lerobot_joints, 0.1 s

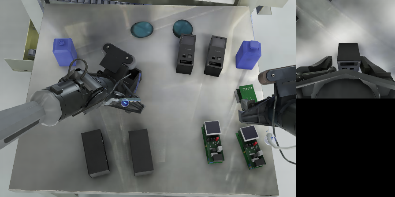R joints 13 63 -32 1 26 0, 271 -238 95, 60 12 -79, -19 98 0, 56. L joints -36 97 -53 7 22 -11, 320 74 30, 42 -25 -88, 52 85 1, 55. Camera -4 20 712, 41 -1 -91, 1 -100 2
{"right_j1.pos": 12.7, "right_j2.pos": 62.6, "right_j3.pos": -32.0, "right_j4.pos": 0.6, "right_j5.pos": 26.4, "right_j6.pos": 0.0, "right_grip.pos": 65, "left_j1.pos": -35.9, "left_j2.pos": 97.2, "left_j3.pos": -53.1, "left_j4.pos": 7.5, "left_j5.pos": 22.5, "left_j6.pos": -10.5, "left_grip.pos": 65}

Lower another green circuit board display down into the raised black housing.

{"right_j1.pos": 12.7, "right_j2.pos": 62.6, "right_j3.pos": -32.0, "right_j4.pos": 0.6, "right_j5.pos": 26.4, "right_j6.pos": 0.0, "right_grip.pos": 66, "left_j1.pos": -35.3, "left_j2.pos": 96.3, "left_j3.pos": -50.0, "left_j4.pos": 5.4, "left_j5.pos": 14.7, "left_j6.pos": -8.6, "left_grip.pos": 66}
